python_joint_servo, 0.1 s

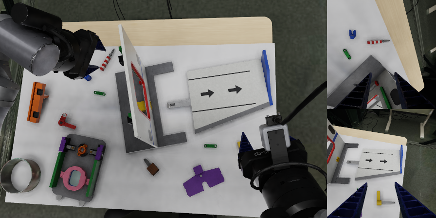R joints 48 -75 6 -138 16 20 -19, 244 -320 200, 72 19 -67, 26 -97 0, 57. L joints -37 14 -20 -86 22 86 -5, 450 77 134, 30 -13 -95, 84 -43 33, 48. Camera 155 -203 856, 21 13 -97, 3 -99 -13
right.servo_j([0.835, -1.310, 0.098, -2.404, 0.282, 0.357, -0.340])
right.gripper.move(0.057)
left.servo_j([-0.650, 0.245, -0.351, -1.495, 0.390, 1.493, -0.094])
left.gripper.move(0.048)

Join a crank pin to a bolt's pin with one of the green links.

right.gripper.move(0.058)
left.servo_j([-0.669, 0.263, -0.380, -1.412, 0.446, 1.592, -0.249])
